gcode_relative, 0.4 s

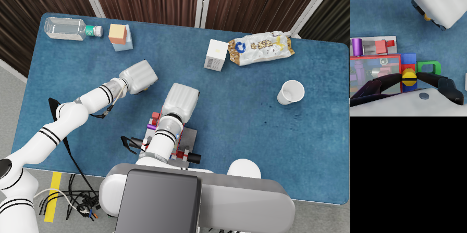R 440 15 165, 6 21 -98, 98 -17 2, 20, tips -10 79 128, -8 123 134, -15 88 81, -33 87 76, -52 92 73. L 512 125 58, 0 0 -100, 72 -70 0, 23, tips -7 75 137, -5 122 143, 6 89 89, 23 90 84, 42 97 82. Camera 197 -20 1105, 21 3 -98, 13 -99 0

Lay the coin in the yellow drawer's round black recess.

T1 G91 G1 X0.6 Y0.2 Z0.2 A-0.2 B0.0 C0.2 S29.2
T1 M100 (thumb) 0.0 -1.5 0.5
T2 G91 G1 X0.0 Y0.0 Z0.0 A0.0 B0.0 C0.0 S0.0
